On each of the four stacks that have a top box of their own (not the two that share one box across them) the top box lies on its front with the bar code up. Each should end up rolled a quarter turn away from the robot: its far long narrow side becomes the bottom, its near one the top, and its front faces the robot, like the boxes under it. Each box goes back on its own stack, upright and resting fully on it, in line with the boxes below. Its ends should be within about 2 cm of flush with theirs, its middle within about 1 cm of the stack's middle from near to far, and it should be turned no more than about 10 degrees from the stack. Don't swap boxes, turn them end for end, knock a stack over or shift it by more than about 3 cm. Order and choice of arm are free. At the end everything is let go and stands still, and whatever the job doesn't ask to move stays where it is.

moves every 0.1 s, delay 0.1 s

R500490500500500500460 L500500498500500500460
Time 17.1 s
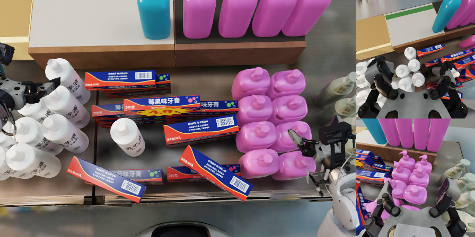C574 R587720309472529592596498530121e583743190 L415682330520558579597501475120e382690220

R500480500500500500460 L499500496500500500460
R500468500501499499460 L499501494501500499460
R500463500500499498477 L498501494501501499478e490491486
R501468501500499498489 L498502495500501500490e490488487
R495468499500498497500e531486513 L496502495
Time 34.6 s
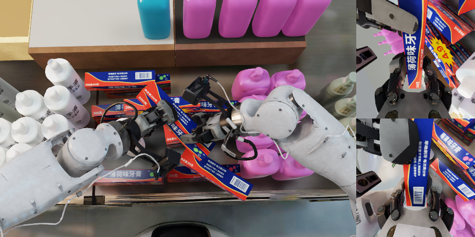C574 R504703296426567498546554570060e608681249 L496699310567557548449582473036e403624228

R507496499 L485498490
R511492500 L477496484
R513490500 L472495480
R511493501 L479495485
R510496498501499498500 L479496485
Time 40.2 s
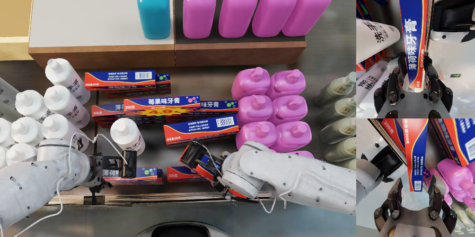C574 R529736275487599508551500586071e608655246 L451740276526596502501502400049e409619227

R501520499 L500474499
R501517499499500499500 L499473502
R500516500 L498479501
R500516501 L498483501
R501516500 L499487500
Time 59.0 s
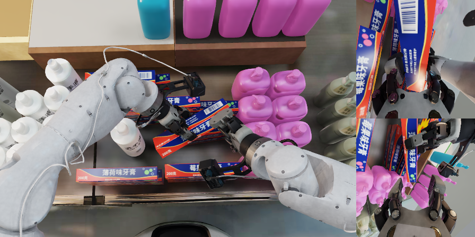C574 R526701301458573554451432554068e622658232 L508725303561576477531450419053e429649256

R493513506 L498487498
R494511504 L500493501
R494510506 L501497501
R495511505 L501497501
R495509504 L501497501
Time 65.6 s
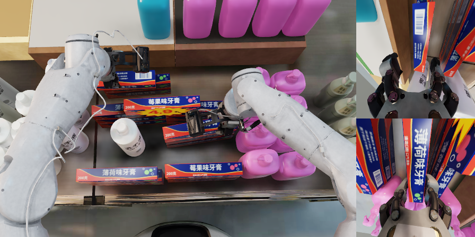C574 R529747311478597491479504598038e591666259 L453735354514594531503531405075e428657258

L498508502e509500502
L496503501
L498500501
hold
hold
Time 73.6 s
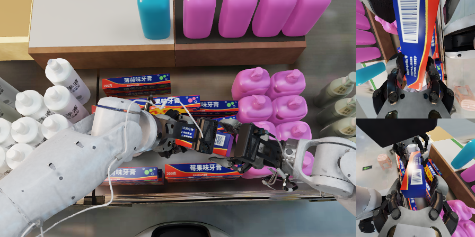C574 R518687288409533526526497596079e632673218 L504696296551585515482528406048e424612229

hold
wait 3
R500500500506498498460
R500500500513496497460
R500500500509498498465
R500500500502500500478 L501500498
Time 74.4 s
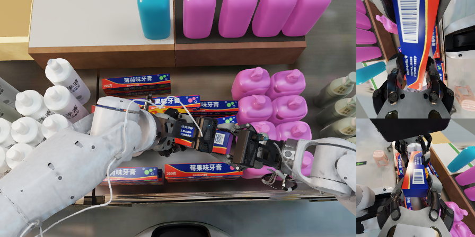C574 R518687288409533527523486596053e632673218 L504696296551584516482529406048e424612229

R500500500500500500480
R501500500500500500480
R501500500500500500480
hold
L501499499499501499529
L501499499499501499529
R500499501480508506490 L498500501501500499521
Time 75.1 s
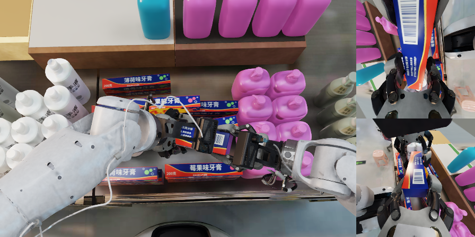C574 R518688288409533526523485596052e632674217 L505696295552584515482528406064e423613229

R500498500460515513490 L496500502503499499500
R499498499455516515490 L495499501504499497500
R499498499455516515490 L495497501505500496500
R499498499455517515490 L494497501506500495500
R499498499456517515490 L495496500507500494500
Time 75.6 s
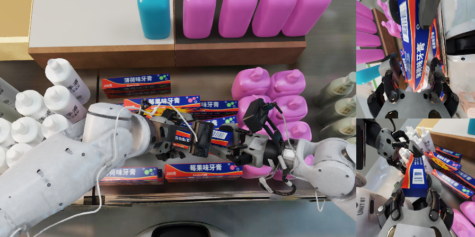C574 R519688288410533528543560568051e632674218 L505694295558579519484534408076e419613227

R499498499456516516490e500509501 L495498500504500497500
R499498498456516516490e500511501 L496501500
R499498499475509509490 L497502502
R499498499495502502490 L497502502
R499497500 L497502503
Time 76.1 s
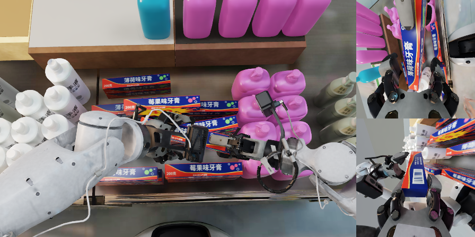C574 R518687288410533529536593505051e632676218 L504692295562575522485539409076e414614225

R499497499 L497502503
R498497498 L497502503
R498497499 L497502503
R499497499 L497502503
R499497499 L497502502
R499497499 L498501501
R499497499 L498501501
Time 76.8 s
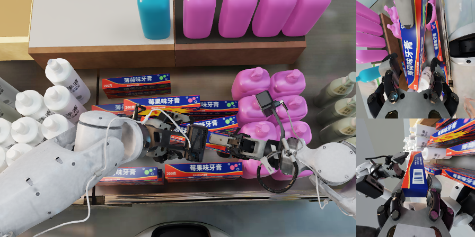C574 R518687288410533529536593505051e632676218 L504693295562576523485539409076e414614225

R499497499
R499498499
R499499499
hold
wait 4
L500500500500500500460
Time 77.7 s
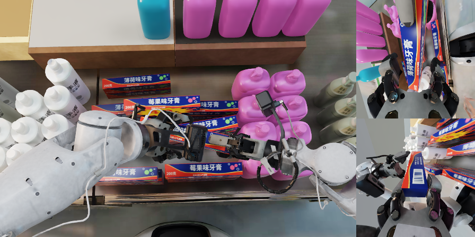C574 R518687288410533529536593506051e632676218 L503693295561576523485539409076e414614225

L500500500500500500460
L500500500500500500460
L500500499500500500474
L501500499500500500480
L501500499500500500481
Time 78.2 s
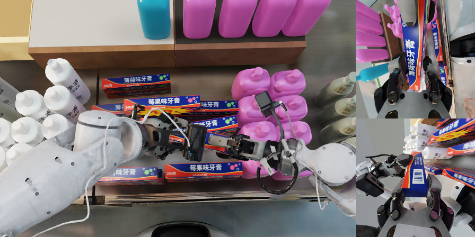C574 R518687288410533528536593506051e632676218 L503693296561576523485540409039e414614225

L501500499500500500481
R501499501500500500521
R501499501500500500521
R504499499500500500515 L496505507
R506499496 L492508515
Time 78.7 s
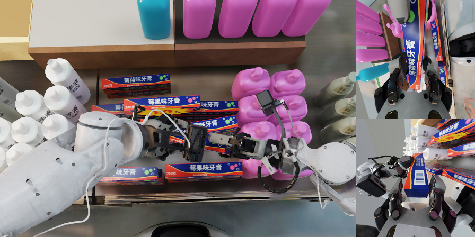C574 R519686288410532529535593506069e632676217 L503693295561576523485540409037e414615226

R510498495 L486512524
R512497493 L484513529
R509498495 L486511524
R509498495 L487509523502498500490
R511498493 L485509528505497501490
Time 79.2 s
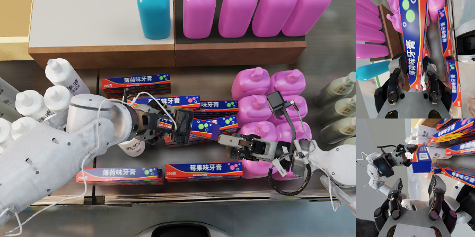C574 R524684287410532529535593506070e633676213 L497699306560576524485540410037e413619231

R514497494 L482510532506496502490
R508499495 L489506520504498501490
R508500497 L489505520505497501490
R511500495 L486507527507495503490
R515500496 L481509532508494504490
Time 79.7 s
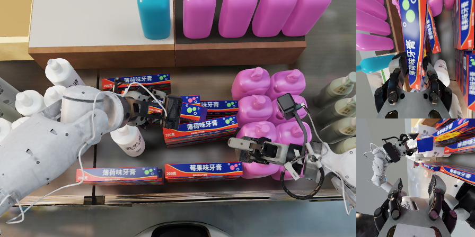C574 R529683285410532528535594506070e635676208 L489703318556575534488548413037e413622235

R510500498 L489506520505496502490
R509502500 L489507520504496502490
R512504499500500500500 L486509527504495503490
R516505500500502500500 L481511532504493504490
R510506499 L488506520503495503490
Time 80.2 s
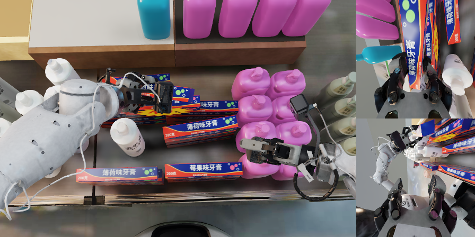C574 R535682285410531530535594507070e636676204 L481707331548575545492555417037e415625238

R509507499500501500500 L489508518501496503490
R511508499500502501500 L487512525500494503490
R514509499500504501500 L482516530499492504490
R508508498 L489509519499496503490
R508508498499501500500 L490512517497496503490
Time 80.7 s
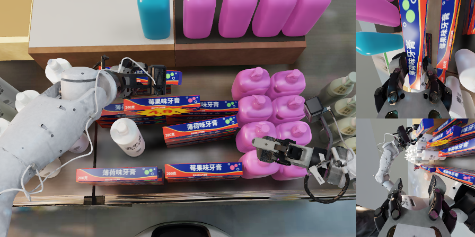C574 R541683286411529535533594507070e636676197 L474713342538578550497555417037e420629244

R511509499500502501500 L488518522495494504490
R514510500500504501500 L485524526494493505490
R508508499 L491514517497496502490
R507508498500502500500 L493518513496496502490
R511509499501503501500 L492526513492495504490
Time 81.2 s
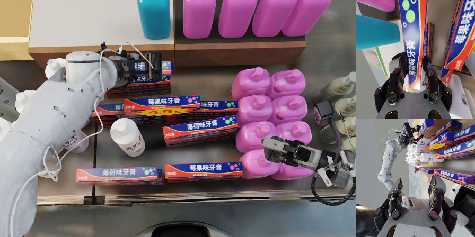C574 R546685286412526539532594508070e636676192 L468721351530584546501548412037e427637251

R514510500500504501500 L491532515490495505490
R512510500500503501500 L494531511492496504490
R510509499500503500500 L497528507495497503490
R509509499 L499524502496498502490
R506507498499501501500 L499519502497498501490
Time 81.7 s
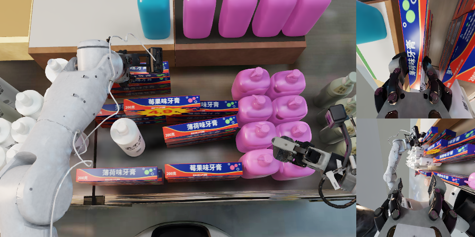C574 R552687287414524546531595508070e636676187 L465736355521591535505535406037e436651258

R505507499499501501500 L499515502497498501490
R504506499 L499510502
R505506499500501500500 L500506502
R507506499500502500500 L499505501
R508507499 L500504501
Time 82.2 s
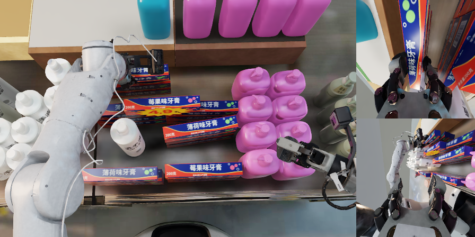C574 R555688288415522548530595509070e636676185 L465742355520593532506531405037e439658260

R506506499499501500500 L500504501
R506507499499501501500e499494495 L500504502
R507507499499502501500e499494495 L499505501
R505507499 L499503501
R501504498 Le506499500
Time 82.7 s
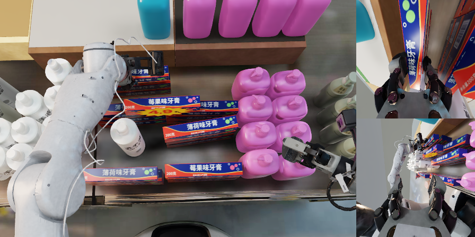C574 R559689288416521551529595508070e636674182 L465745355520593532506531405037e439659260

R499503498 Le506498500
R499503498 L498497503
R499503498 L499497503
R499503498 L501497502
R499503498 L501498501
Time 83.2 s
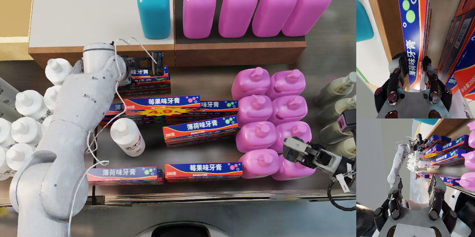C574 R559690288417521551529595508070e636674182 L464745355519593532506531405037e440659260

R499502499 L501498501
R499502499 L500498501
L500498502
L500498502
L500498502
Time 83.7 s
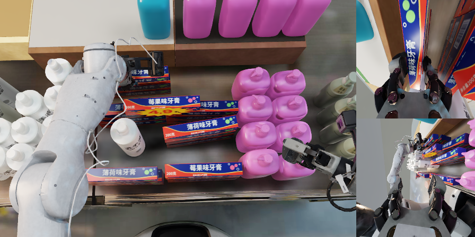C574 R559690287416521551529595508070e636674182 L465745355520593532506531405037e440659260

hold
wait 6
L501504500500500501490
L501508499500499502490
L501509499
L501508499500499502490
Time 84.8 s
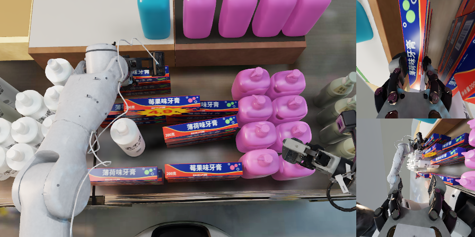C574 R559690287416521551529595508070e636674182 L465746355518593532506532405037e441660260

L500505500
L500505500
L499506501
L499505501
L499502501
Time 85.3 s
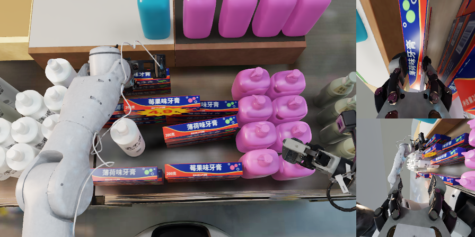C574 R559690287416521551529595508070e636674182 L465749355517593532507531405037e442661260

hold
hold
hold
L499500501500500500525
L500500501500500500525
L500493499500500500518
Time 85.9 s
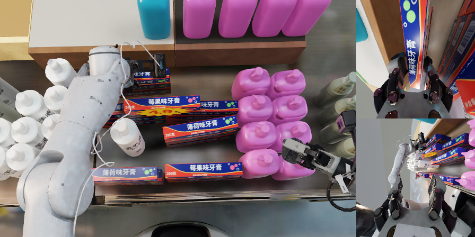C574 R559690287416521551529595508070e636674182 L465749355517593533507532406050e442661260

L501487498
L500474500
L499467499
L499460497
L500456494
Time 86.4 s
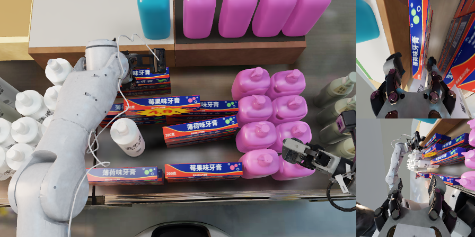C574 R559690287416521551529595508070e636674182 L465739355516593533507532405060e441654259

L500457491
L500460490
L500468490
L500473492
L500486495
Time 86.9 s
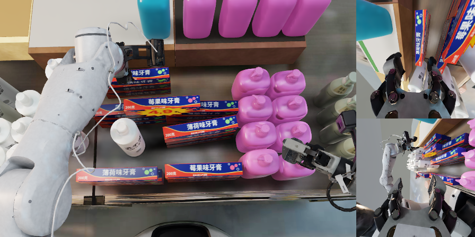C574 R559690287416521551529595508070e636674182 L465720351516593533507532406060e438640255

L500495498
hold
hold
hold
hold
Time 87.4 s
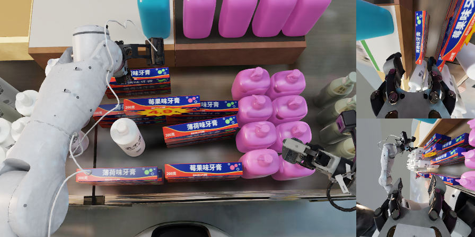C574 R559690287416521551529595508070e636674182 L465717350516593533507532406060e438638254

hold
hold
hold
hold
hold
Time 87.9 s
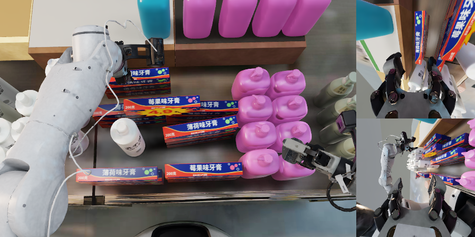C574 R559690287416521551529595508070e636674182 L465717350517593533507532405060e437638254

hold
hold
hold
hold
hold
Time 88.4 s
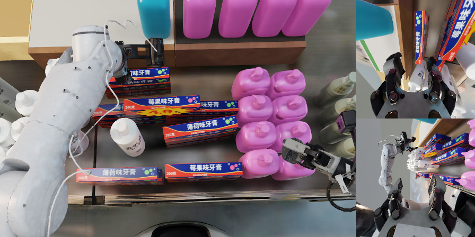C574 R559690287416521551529595508070e636674182 L465717350517593533507532405060e437638254

done
